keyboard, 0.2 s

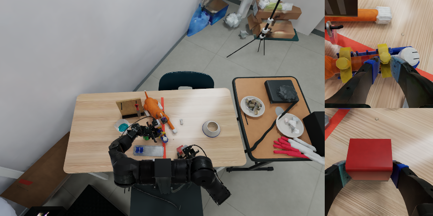R 107 1241 318, -40 63 67, 86 0 51, 46. L -28 1217 435, 73 67 13, 37 -23 -90, 13. Camera 1276, -1 89 46, 100 1 0

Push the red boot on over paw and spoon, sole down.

R> a14 f3 k1 q1 l1 x46 L> x13
